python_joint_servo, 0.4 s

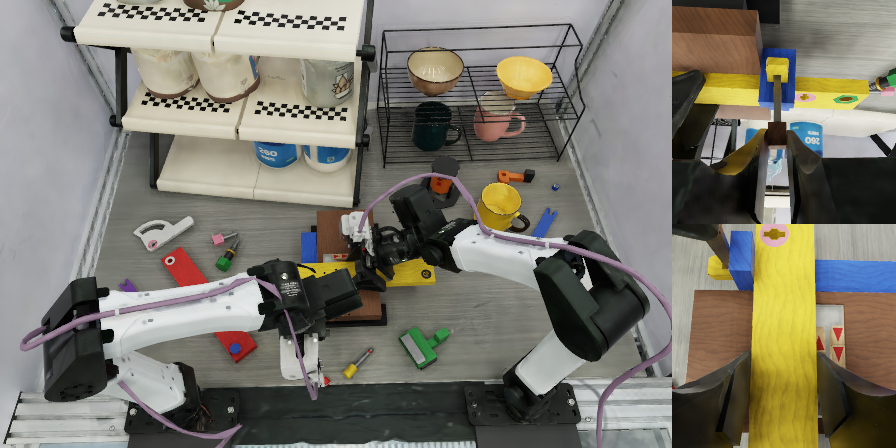R joints 35 91 47 -4 -45 -37, 235 -3 91, -2 87 -50, 100 2 0, 50. L joints -71 79 60 -60 -21 109, 176 79 141, 38 -4 -92, -3 100 -5, 14. Camera -193 21 953, 53 0 -85, -2 -100 -1
right.servo_j([0.612, 1.584, 0.826, -0.063, -0.781, -0.653])
right.gripper.move(0.050)
left.servo_j([-1.247, 1.383, 1.048, -1.053, -0.369, 1.903])
left.gripper.move(0.014)

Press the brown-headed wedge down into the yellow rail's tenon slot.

right.servo_j([0.610, 1.591, 0.810, -0.085, -0.767, -0.656])
right.gripper.move(0.009)
left.servo_j([-1.257, 1.453, 1.059, -1.061, -0.385, 1.897])
left.gripper.move(0.000)
